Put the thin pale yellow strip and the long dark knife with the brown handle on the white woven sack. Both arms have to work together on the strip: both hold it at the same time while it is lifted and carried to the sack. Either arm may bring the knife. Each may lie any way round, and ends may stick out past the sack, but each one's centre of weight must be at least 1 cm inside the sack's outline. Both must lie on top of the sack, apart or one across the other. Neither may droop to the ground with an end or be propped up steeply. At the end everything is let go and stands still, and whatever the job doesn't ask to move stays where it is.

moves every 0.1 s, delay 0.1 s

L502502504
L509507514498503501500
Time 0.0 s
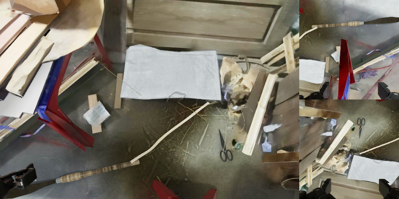C567 R621672310493588547402501482087 L403669274493587550401501485087

L519516529497507501500
L532529548494511503500
L547543566492516503500
L563559580490520504500
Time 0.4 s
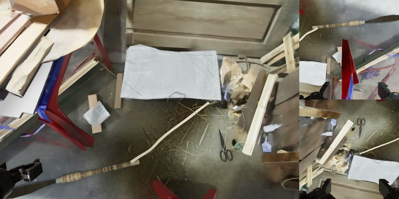C567 R621672310493588547402501482087 L407674282495588547400499491087

L579576590488524505500
L565564571490519504500
L576579573489522505500
L587595571488524506500
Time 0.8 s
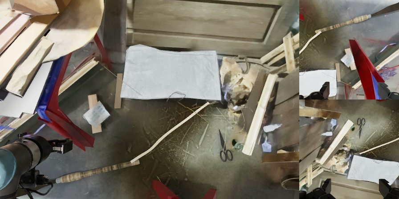C567 R621672310493588547402501482087 L423690302499592539400496509087

L572579556491520504500
L585600555489523505500
L563576538492517504500
L577598537490521504500
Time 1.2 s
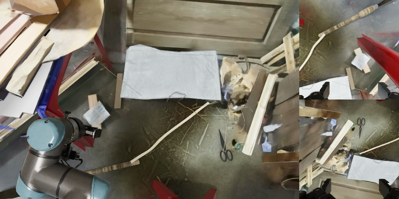C567 R621672310493588547402501482087 L441711317502595530404494527087

L588620533489525505500
L573601525491521504500
L582621518490524505500
L560591510492517504500
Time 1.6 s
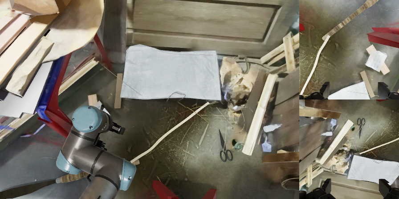C567 R621672310493588547402501482087 L459736325504598522411494544087

L567609503491520504500
L571625494490522505500
L557603492492518504500
L559614484491520504500
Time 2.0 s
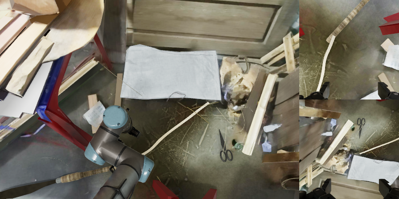C567 R621672310493588547402501482087 L475763327503599513419495559087

L555617477491520504500
L542592480493516503500
L539594475492516503500
L533587473493515503500
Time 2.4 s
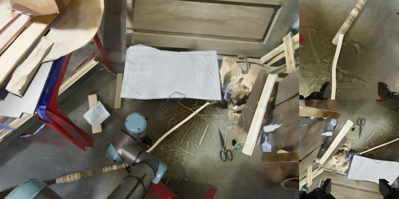C567 R621672310493588547402501482087 L487787323502600506429497571087

L528579473494514503500
L522564477495511502500
L514543484497508502500
L509526490498505501500
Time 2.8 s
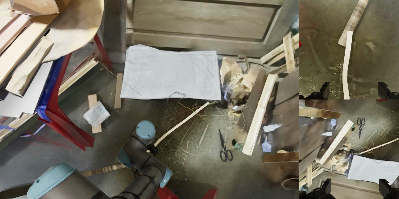C567 R621672310493588547402501482087 L494805317500600501437499578087

L505514495
L503507498
L502504499
L501502500
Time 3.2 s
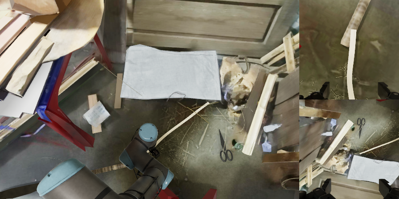C567 R621672310493588547402501482087 L495808316500600500439500579087

hold
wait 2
R501501502500499500500
R502505509499495498500
R503511521498489496500
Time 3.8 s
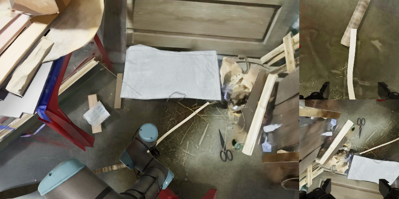C567 R621672311492588547402501481087 L495809316500600500439500579087

R504520535496482494500
R504530551495474492500
R501543565493467489500
R495558579492460487500
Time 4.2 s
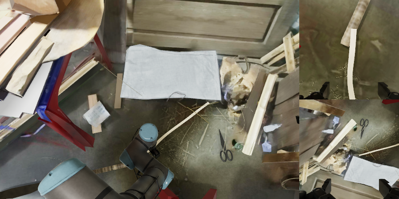C567 R622678319490590542406506466087 L495809316500600500439500579087

R486574590492454486500
R473592597491448485500
R475576576493459488500
R463590577493456487500
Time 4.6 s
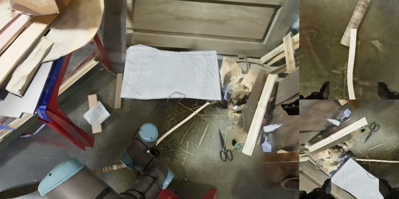C567 R618695341487594532427512433087 L495809316500600500439500579087

R450606576493453487500
R457587559495462490500
R443606560494456489500
R456580542496468492500
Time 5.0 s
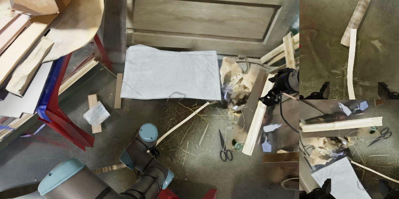C567 R607717356487597522456514411087 L495808316500600500439500579087

R442601542495461490500
R428621539494455489500
R439601530495463491500
R428619524495458491500
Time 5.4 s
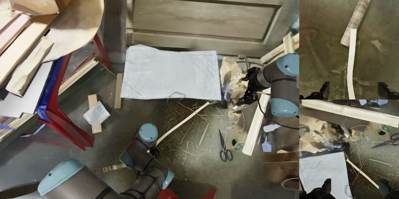C567 R592742366489598514488513401087 L495808316500600500439500579087

R446589514496470493500
R436605508496465493500
R429617500495462492500
R442595498496469493500
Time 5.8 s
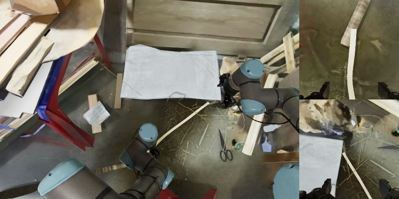C567 R577766369492599508518509402087 L495808316500600500439500579087

R439603491496466493500
R441602485496467493500
R443600480496468494500
R449590479496471494500
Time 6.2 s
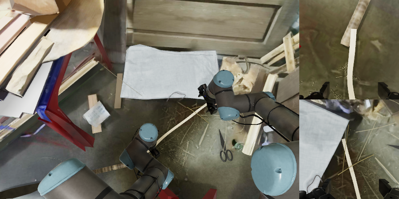C567 R563791366496600503545504411087 L495808316500600500439500579087

R461570481497478496500
R475547487498485497500
R485528492499491498500
R493515496499495499500
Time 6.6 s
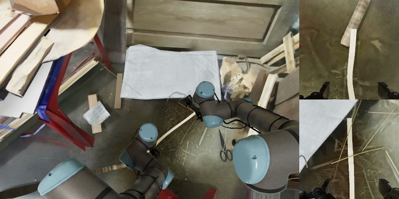C567 R554807361500600500560500420087 L495808316500600500439500579087

R496507498
R498503499
hold
hold
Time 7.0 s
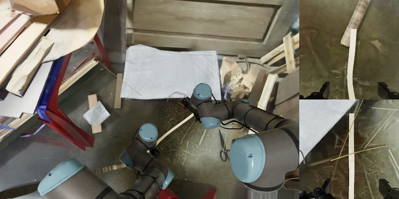C567 R553808361500600500561500421087 L495808316500600500439500579087

hold
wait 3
R497504498500501500479 L501502499500500500489
R493508496500501500479 L501503499500500500489
R489512494501502500479 L502505499500500500489
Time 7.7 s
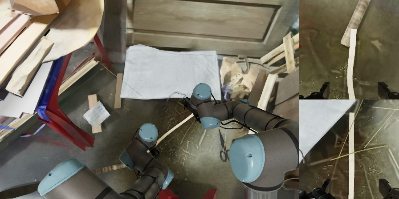C567 R553809360500600499561499421087 L495808316500600500439500579087

R486515493 L502507499
R486516492501502500492 L502508498
R488514493 L502507499
R490514493500502500489 L502509499500500500480
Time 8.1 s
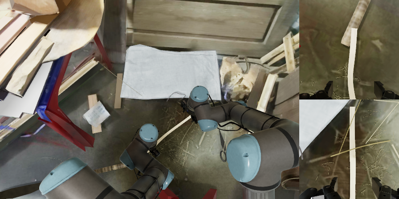C567 R550812359500600500560500420066 L495810316500600500439500579077

R492513494500501500489 L503512499500500500480
R493513495500501500489 L503514499500500500480
R493513496 L504515499
R494513496 L504514499500500500495
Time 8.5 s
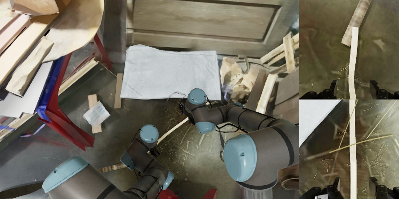C567 R548815358500600500560500420056 L496812315500600500439500579057

R494512497 L504513499
R495510498 L503512499
R496509498 L503511500500500500495
R497508499 L502510500500500500495
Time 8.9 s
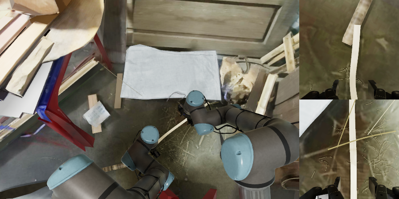C567 R546818357500600500560500420056 L496815315500600500439500579057

R498508499 L502510500500500500495
R499507500 L501509500
R499507500 L501508500
R499506500 L501508500
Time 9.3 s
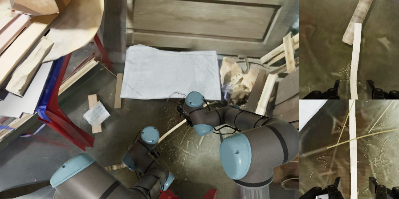C567 R546820356500600500560500420056 L497817315500600500439500579052

R499506500 L501507500
R499505500 L502506500
R499505500 L502506500
R499504500 L501505500
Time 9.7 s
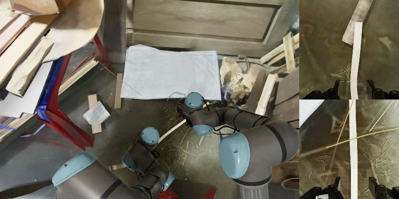C567 R546821356500600500560500420056 L497819315500600500439500579052

R499504500 L501505500
R499503500500501500495 L501504501
R500504500500501500495 L501504501
R500504500500501500495 L501505501
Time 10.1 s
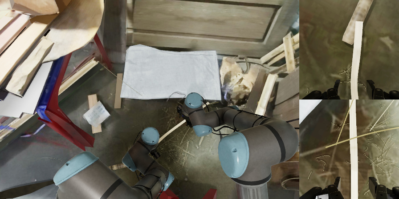C567 R546822356500600500559500420056 L497820315500600500439500579052

R500504500 L501505501
R500504500 L501505500
R500504500 L501505500
R500504501 L501505500
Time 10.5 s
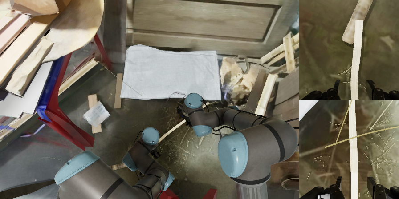C567 R546823356500600500559500419051 L497821315500600500439500579052

R500503501 L501504500
L501503500
R500501500500500500460 L501502500500500500460
R500500500500500500460 L501501501500500500460
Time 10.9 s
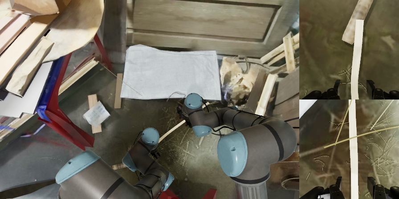C567 R546824356500600500559500419051 L497822315500600500439500579052

R500500500500500500460 L501501501500500500460
hold
R500500500500500500463 L500500500500500500463
R500500500500500500477 L500500500500500500480
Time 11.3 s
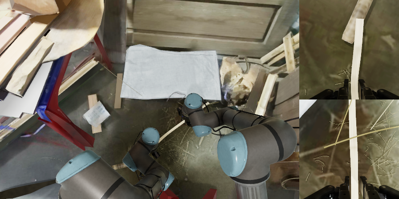C567 R546824356500600500559500419013 L497822315500600500439500579014

R500500500500500500487 L499500499500500500486
R500500500500500500487 L499500499500500500486
R500500500500500500487 L499500500500500500486
L499500500
hold
L500500500
L500500499
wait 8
R498499499 L498498498
R496497497 L497496496
R492497493500500501490 L492495492
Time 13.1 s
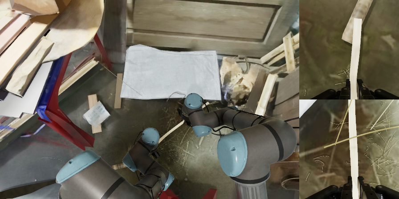C567 R545824356500600500559500419013 L497822315500600500439500579014

R488497490 L489495489499499500490
R485497488 L486496486
R483497486500499501490 L484496485
R484497488 L485497486
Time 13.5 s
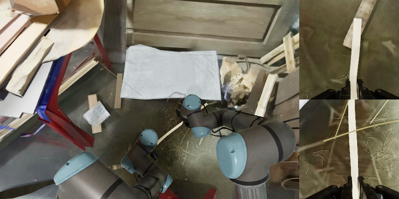C567 R543823353500600500559500419013 L494821312500600499439500579014

R484497487 L484496486
R484497487 L484495486499499501490
R483496487499499501490 L483494486
R482496486 L483494485
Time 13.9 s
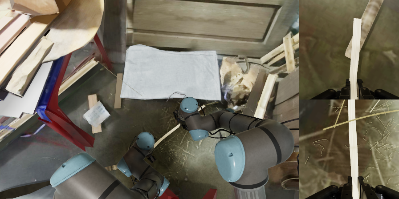C567 R539823350499600499560500420013 L491820308500600499438501579014

R482496485 L482494484
R481496485 L482494484500499501490
R481496485 L482494484
R485496488 L486495488
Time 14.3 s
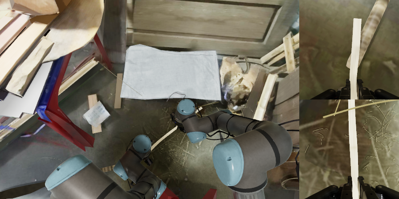C567 R534822346498600499560500420013 L486819304499600498438501578014

R485497488 L485496488500499501490
R485497488 L484496488
R483497487 L483497487
R482497486500500501490 L481497487
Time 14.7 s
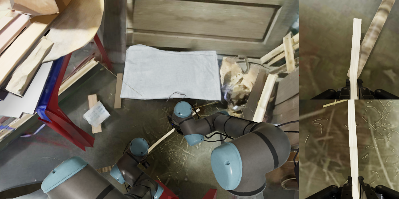C567 R531822343498600498560500420013 L483818301498600498438500578014

R481497486 L481497486
R481497486 L480497486
R480497486 L480497486
R483498488 L483497488
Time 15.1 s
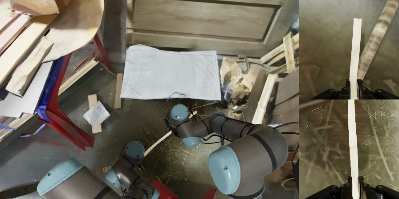C567 R526822340498600498560500420013 L478818297498600498437500578014

R481485486 L480486486
R477472484501500499490 L477476484
R487455495 L486460495501500499490
R497442508501500498490 L496449508
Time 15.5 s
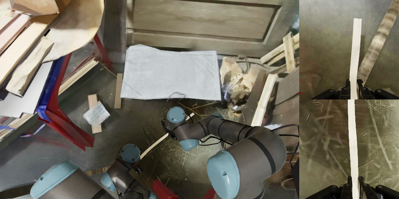C567 R521818336498600499561500420013 L474814294498600499437500578014

R509435522501500498490 L508442522501500498490
R517432532501500498490 L516439533
R520438535 L519443535501500498490
R519445533502500498490 L519449533
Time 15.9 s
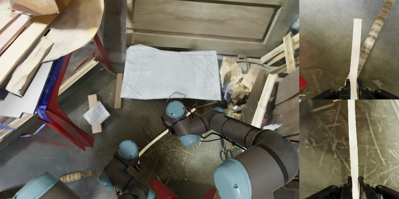C567 R523803341499600499560500420013 L475801299499600499437500578014

R514461524 L514464524
R510474516 L510476516
R506485510 L506486510
R503492506 L503492506
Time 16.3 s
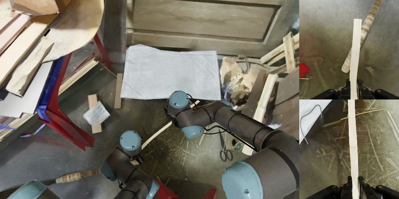C567 R526794347500600500561500420013 L478793304500600500437500578014

R502496503 L502496503
R501499501 L501497502
hold
hold
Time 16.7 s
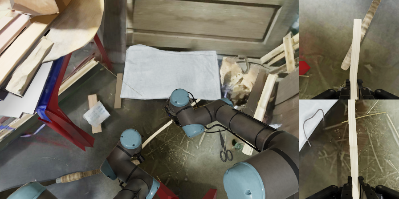C567 R526793348501600501561500420013 L479792305500600500437500578014

R500502500
R500502500
R500503499
R503503503 L501501506501501500490
R506504507501502500490 L503502511501502500490
R508504510501503500490 L504503517502503500490
R510505513501504500490 L505504521502504500490
R511506514501505500490 L505505522502505500490
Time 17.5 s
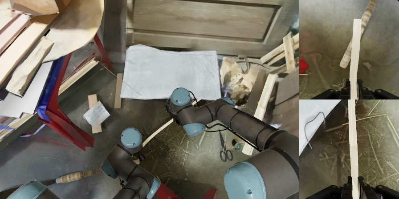C567 R528792350501600501560501420013 L479792308501600501439499579014

R512507514501505500490 L505505523502505500490
R512507514502505500490 L505505524501505500490
R512507514502505500490 L505505523501504500490
R512507514502505500490 L505505523501504500490
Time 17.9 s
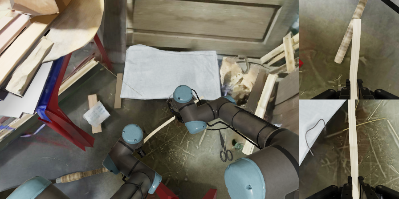C567 R531793354501600503556502417013 L481793314501600503442498581014

R512508513502505500490 L506505523501504500490
R512508514502505500490 L506505523501504500490
R512508514501505500490 L506505524502505501490
R512507514501505500490 L506505524502505501490
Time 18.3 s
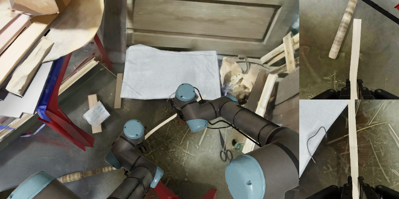C567 R533793357501600504553503415013 L482794319501600504445497583014

R512507514501505500490 L506505524502505501490
R512507514502505500490 L506505524502505500490
R511507513502505500490 L505505523501504500490
R511507513502505500490 L505505523501504500490
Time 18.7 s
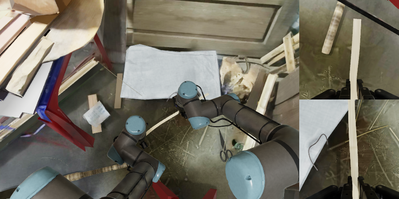C567 R536794361501600506550504413013 L483795325501600506448496586014

R511507513502505500490 L506505523501504500490
R511507513501505501490 L506505524501504500490
R511507513501505501490 L506505524501504501490
R511507514501505501490 L506505524502505501490
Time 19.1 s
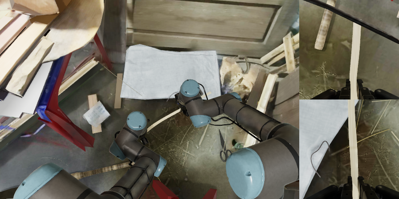C567 R539794365501600507546506412013 L485796331501600507451495587014

R511508513501505500490 L506505524502505501490
R511508513502505500490 L506505524502505501490
R511508513502504500490 L506505523501504500490
R511507513502504500490 L507504523501504500490
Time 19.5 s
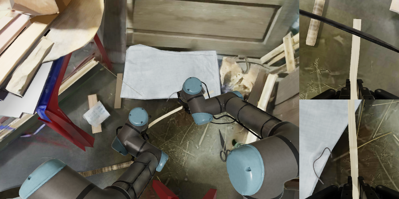C567 R541795368501600508543507410013 L486797336501600508455493589014

R511507513502504500490 L507504523501504500490
R511507513501505500490 L507504524501504500490
R511507513501505500490 L507504524502504500490
R511507513501505500490 L507504524502504500490
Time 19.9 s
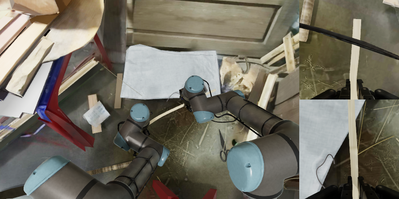C567 R544795372501600510540508409013 L488798342502600509458492590014

R511508513501505500490 L507504524502504500490
R511508513501505500490 L507504524502505501490
R511508512502504500490 L506504524501505501490
R511508512502504500490 L507504524501505501490
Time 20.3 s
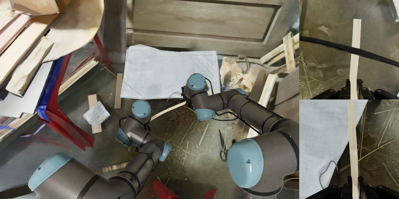C567 R547796376502599511536509407013 L489799348502599511461491592014

R511507512502504501490 L507504523501504500490
R511507513502505501490 L507504523501504500490
R510507513501505501490 L507504524501504500490
R510507513501505500490 L507504524501504500490
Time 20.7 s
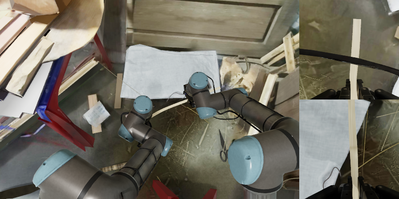C567 R549796379502599513533511406013 L491799353502599512465490593014

R510508513501505500490 L507504524502504500490
R510508512501505500490 L507505524502504500490
R510508512501504500490 L507504523502504501490
R510508512501504500490 L507504523502504501490
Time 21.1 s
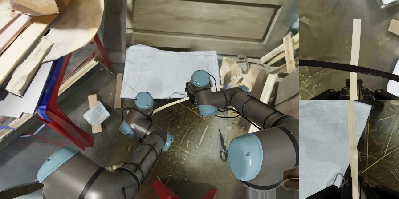C567 R552797383502599514530512405013 L493800359503599513468488594014

R510507512501504500490 L507504523501504501490
R510507512502504500490 L508504523501504500490
R511507512502505500490 L508504524501504500490
R511508512502505500490 L508504524501504500490
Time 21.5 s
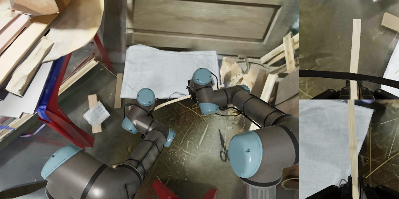C567 R555797386503599515527514405013 L494801364503599514471487595014

R511508512501505501490 L508504524501504500490
R510508512501505501490 L508504524502504500490
R510508512501504501490 L508503523502504500490
R510508512501504500490 L507504523502504501490
